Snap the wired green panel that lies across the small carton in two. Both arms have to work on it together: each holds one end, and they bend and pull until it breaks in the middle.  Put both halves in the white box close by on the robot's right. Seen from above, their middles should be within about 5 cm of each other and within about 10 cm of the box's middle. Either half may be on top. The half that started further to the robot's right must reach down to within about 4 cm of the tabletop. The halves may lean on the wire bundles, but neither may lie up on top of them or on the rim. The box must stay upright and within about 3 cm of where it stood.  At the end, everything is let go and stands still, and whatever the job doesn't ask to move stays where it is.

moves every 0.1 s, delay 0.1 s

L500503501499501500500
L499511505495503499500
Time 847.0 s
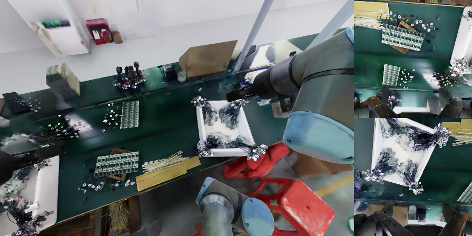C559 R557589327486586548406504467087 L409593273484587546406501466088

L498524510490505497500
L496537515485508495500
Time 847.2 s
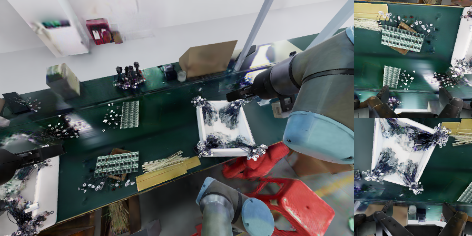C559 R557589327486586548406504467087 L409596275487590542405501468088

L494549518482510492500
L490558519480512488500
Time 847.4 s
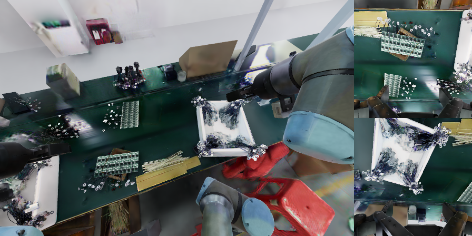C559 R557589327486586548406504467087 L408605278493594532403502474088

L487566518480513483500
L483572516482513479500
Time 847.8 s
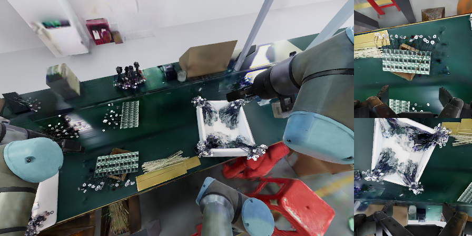C559 R557589327486586548406504467087 L403630284520598509403521487088

L476577505492507470500
L474575502497504470500
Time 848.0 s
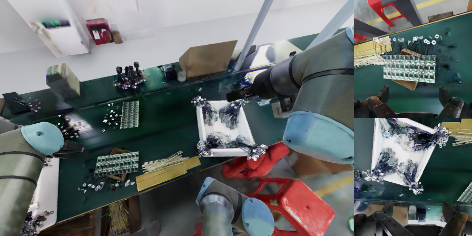C559 R557589327486586548406504467087 L398644285538593501408538490088

L474570500500501470500
L475564498503498473500
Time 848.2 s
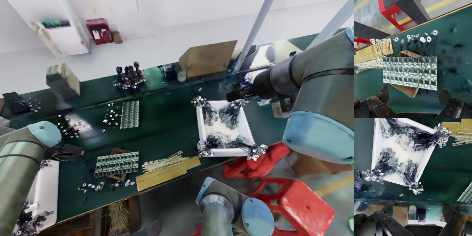C559 R557589327486586548406504467087 L394657285555584500417555491088

L477556496504496477500
L480547495505496481500
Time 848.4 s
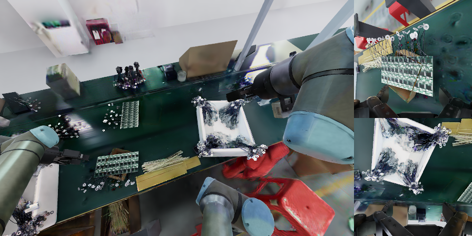C559 R557589327486586548406504467087 L390668284567574504427567491088

L484536496505496486500
L490522497504497491500
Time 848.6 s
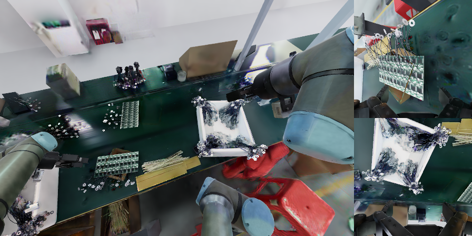C559 R557589327486586548406504467087 L387675283574567508434575492088

L495509499502498497500
L498502500
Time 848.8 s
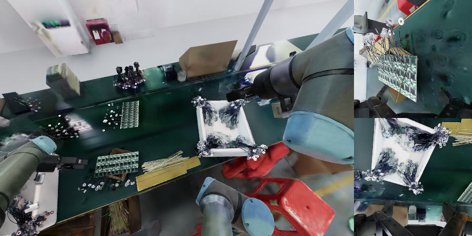C559 R557589327486586548406504467087 L386677283576564510436577492088

hold
hold
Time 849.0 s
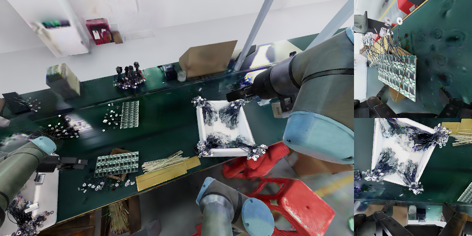C559 R557589327486586548406504467087 L385677283576564510436577492088

hold
L503504498500500499460
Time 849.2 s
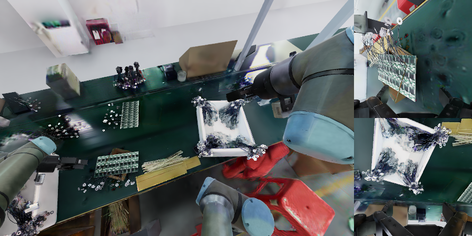C559 R557589327486586548406504467087 L385677283576564510436577492088

L507507497500500499460
L510510496500500498460
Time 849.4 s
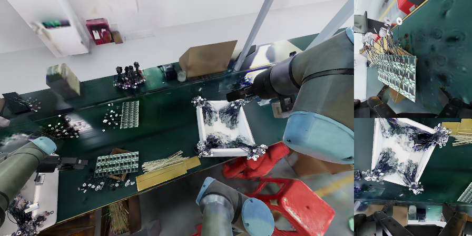C559 R557589327486586548406504467087 L386678282576564510437577492070

L509511496500500498467
L506507498500500499482
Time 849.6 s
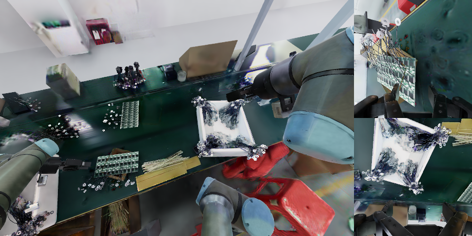C559 R557589327486586548406504467087 L388680282577563510437578492047

L506507500500500499490
L507506501
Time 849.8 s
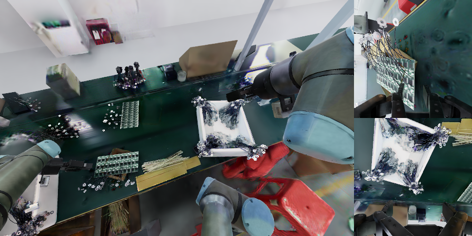C559 R557589327486586548406504467087 L389681281577563510438578492036

L508507502
L508508501
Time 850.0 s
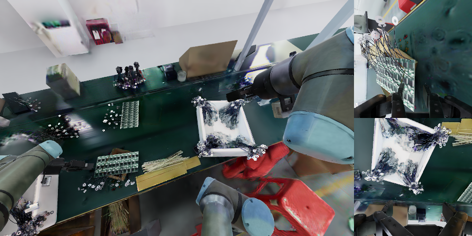C559 R557589327486586548406504467087 L390682282577563510438578492036

L505506501
L505505501
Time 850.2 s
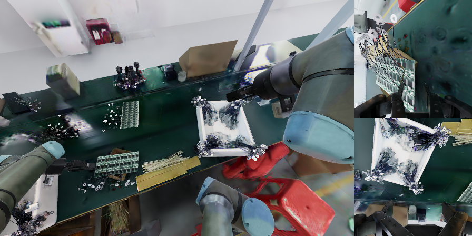C559 R557589327486586548406504467087 L391684282577563510438578492036

L505503501
L507504501
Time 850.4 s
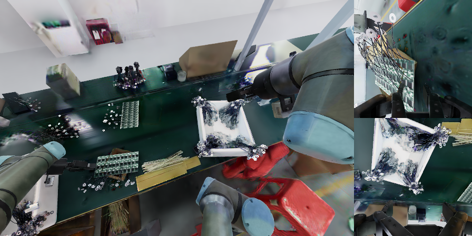C559 R557589327486586548406504467087 L392684282577563510438578492036

L506503501
L506503502
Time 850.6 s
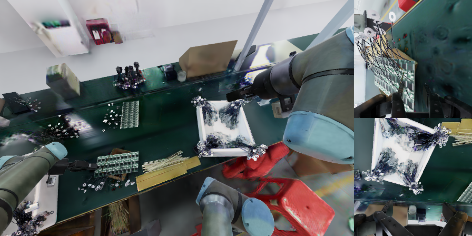C559 R557589327486586548406504467087 L393685282577562510438578492036

L505502502
L504502501
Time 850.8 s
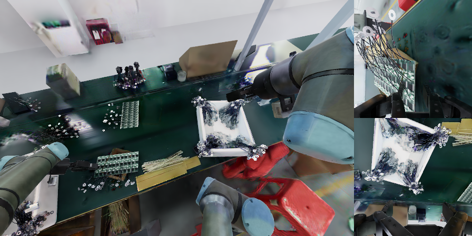C559 R557589327486586548406504467087 L394685282577562510438578492036

L503501501
L504501501
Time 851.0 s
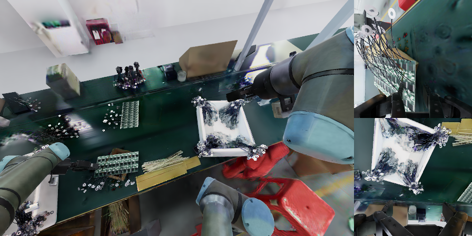C559 R557589327486586548406504467087 L394686282577562510438578492036

L504500501
L504500501
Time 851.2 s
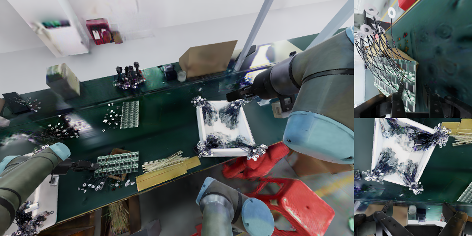C559 R557589327486586548406504467087 L395686282577562510438578492036

L503500501
L503501501
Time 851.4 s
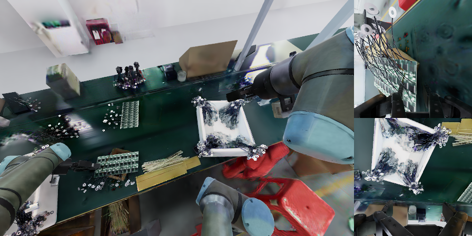C559 R557589327486586548406504467087 L395686282577562510438578492036

L503501501
L503500501
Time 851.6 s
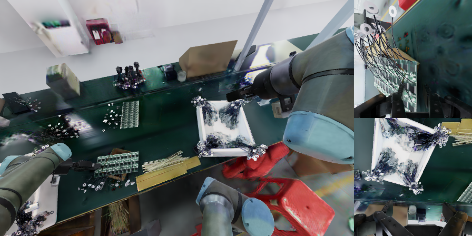C559 R557589327486586548406504467087 L396686282577562510438578492036

L504500501
L503500501
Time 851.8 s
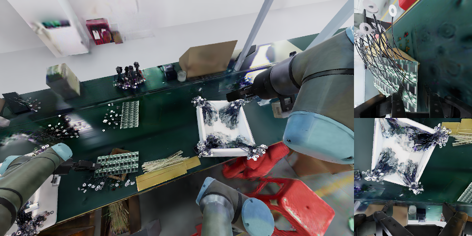C559 R557589327486586548406504467087 L396686282577562510438578492036

L504501501
L503500501
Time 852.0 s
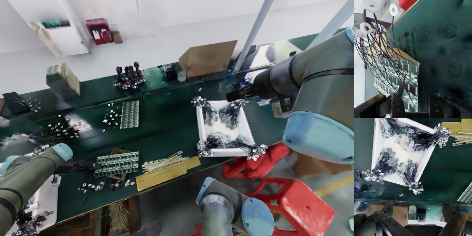C559 R557589327486586548406504467087 L397686282577562510438578492036

L503501501
L502500501
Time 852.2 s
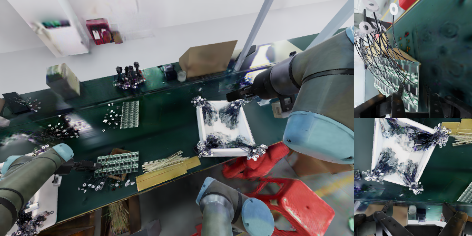C559 R557589327486586548406504467087 L397686282577562510438578492036

hold
hold
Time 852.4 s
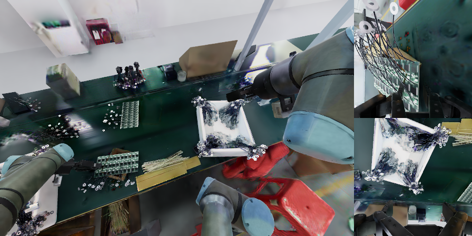C559 R557589327486586548406504467087 L397687283577562510438578492036

hold
hold
L500500500500500500464
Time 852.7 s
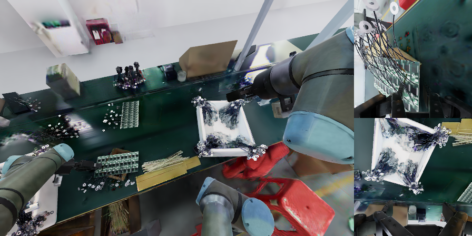C559 R557589327486586548406504467087 L397686283577562510438578492036

L500500500500500500464
L500500500500500500466
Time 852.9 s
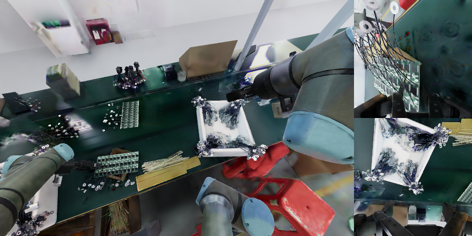C559 R557589327486586548406504467087 L398686283578562510438578492022

L500500500500500500478
L500501500500500500479
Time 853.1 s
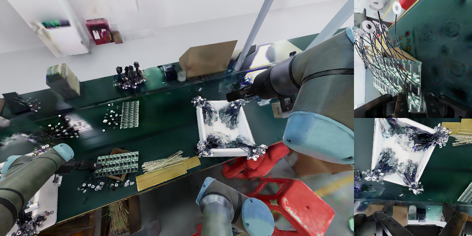C559 R557589327486586548406504467087 L398686283578562510438578492021

L500501500500500500480
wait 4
L500495500500500498490
L500490500501500495490
L501485499501500493490
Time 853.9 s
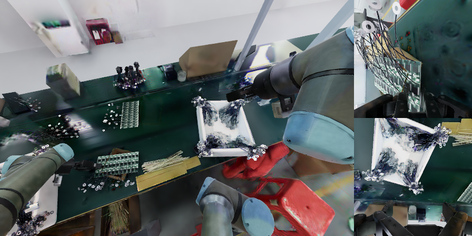C559 R557589327486586548406504467087 L398685283579560510440580492019

L501486499501500492482
L501486500501500492484
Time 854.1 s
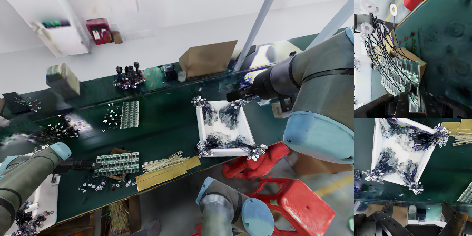C559 R557589327486586548406504467087 L398682283582557511444582493015

L501486501501500492485
L501486500501500493487
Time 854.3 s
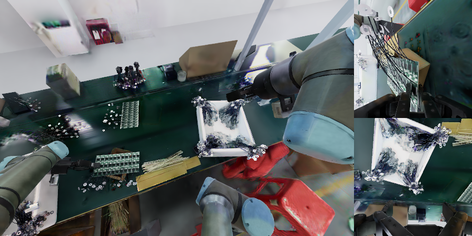C559 R557589327486586548406504467087 L398679283585552511448585494012

L502486500500500493488
L502486500501500492490
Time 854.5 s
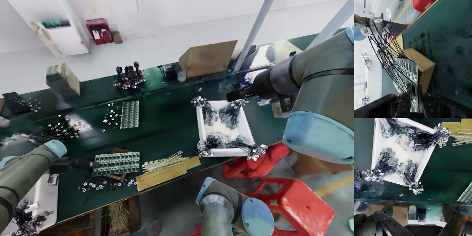C559 R557589327486586548406504467087 L399676283587549511452587494010

L503485501501500492491
L504485500501500492492
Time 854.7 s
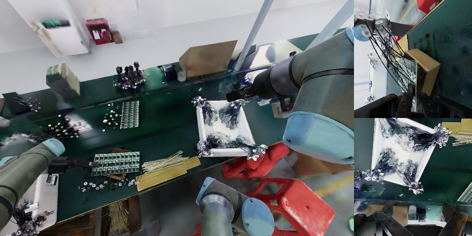C559 R557589327486586548406504467087 L400674283589544511457590495007

L504485501501500493493
L503486500501500492495
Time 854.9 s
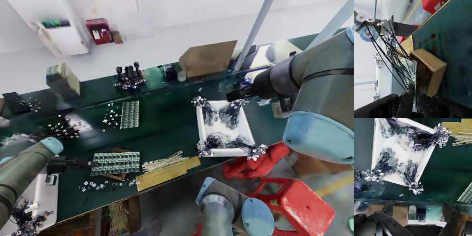C559 R557589327486586548406504467087 L401671283591540512461592495004

L501486500501499492500
L500486500501499492500
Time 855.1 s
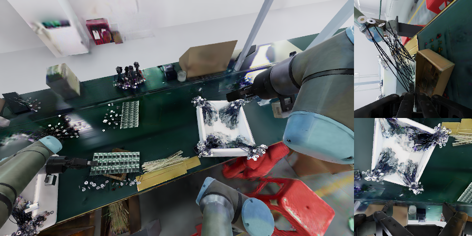C559 R557589327486586548406504467087 L401668283593535512465594496003

L499485500501500493500
L499491500500500495500
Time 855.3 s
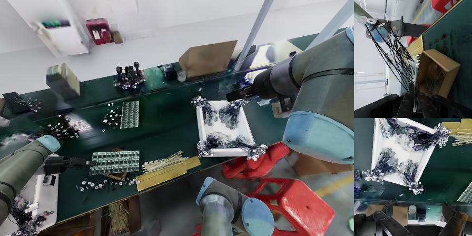C559 R557589327486586548406504467087 L401666283594531513470595496003

L499496500
hold
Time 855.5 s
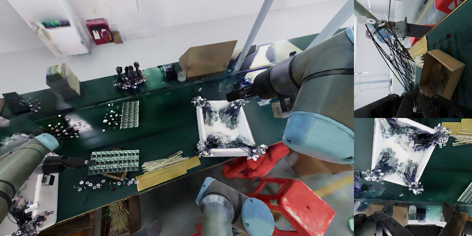C559 R557589327486586548406504467087 L401664283595529512471596496003

hold
hold
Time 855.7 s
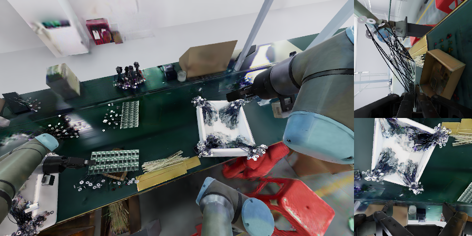C559 R557589327486586548406504467087 L401664283595529513472596496003

L500499501
L500494503500502498497
L501487508500504496497
L502480512501506494497
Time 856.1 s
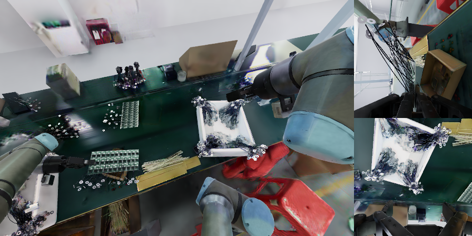C559 R557589327486586548406504467087 L401662284596527511474596496003

L503473515500507493497
L504467517500508491497
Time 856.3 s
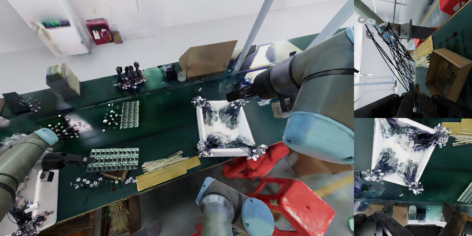C559 R557589327486586548406504467087 L402658287597522507478597498003

L505462519500508490497
L506458519500508489497
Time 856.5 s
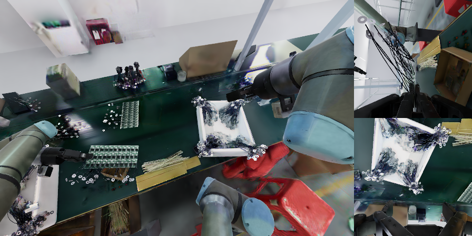C559 R557589327486586548406504467087 L402651290599516502484599498003

L506456519500507489497
L507455519500507488497
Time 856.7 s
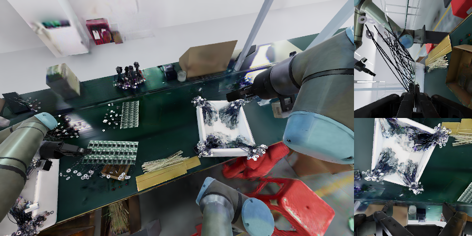C559 R557589327486586548406504467087 L403643293600509498491600499003

L507457519500506489497
L507460517500506490497
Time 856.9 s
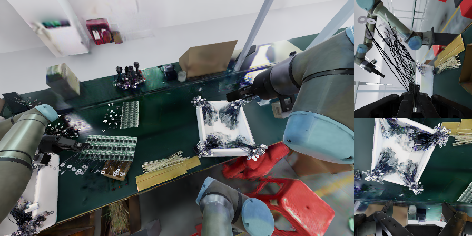C559 R557589327486586548406504467087 L404635297600502494498600499003

L505466514500504492497
L505473510500503493497
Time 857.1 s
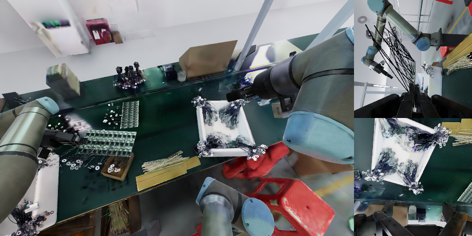C559 R557589327486586548406504467087 L405629300600496491504600499003

L503483506500502496497
L502492503
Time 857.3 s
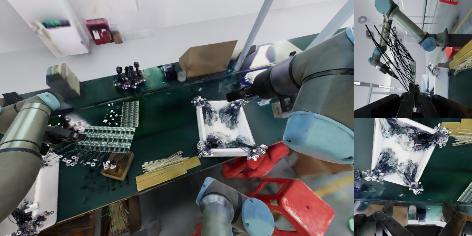C559 R557589327486586548406504467087 L406625301599493490507600499003

hold
hold
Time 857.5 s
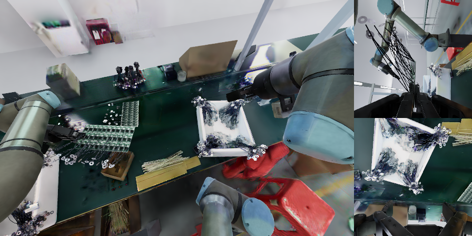C559 R557589327486586548406504467087 L406624301599493489507600499003

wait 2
R498501501
R491503504500501503500
R481506508501501507500
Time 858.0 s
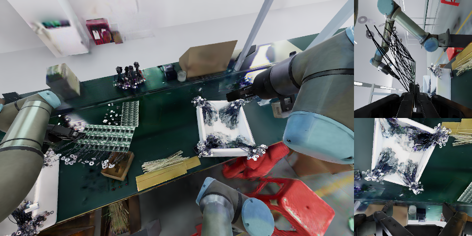C559 R556590327486586549406503467087 L406624301599493489507600499003

R469510512501502511500
R459513513501502514500
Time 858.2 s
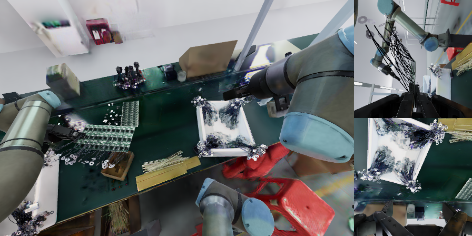C559 R552591329481585550405497468087 L406624301599493489507600499003

R449516512499503517500
R440518509498503520500
